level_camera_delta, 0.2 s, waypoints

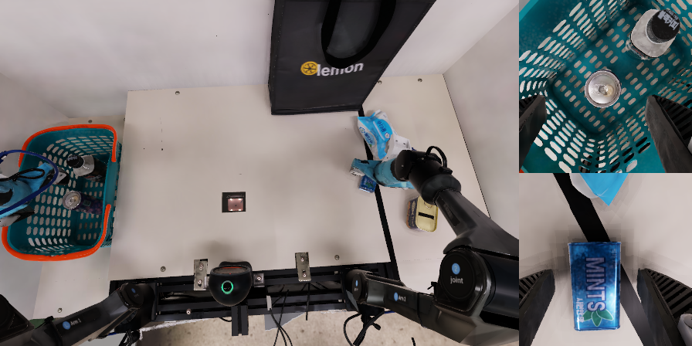R 332 686 194, 8 98 19, 93 0 -37, 71. L -544 604 122, -22 96 17, 65 1 76, 85. Camera 852, 0 96 29, 100 0 0

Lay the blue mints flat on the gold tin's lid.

R499502496499501501460 L500500500500500500501
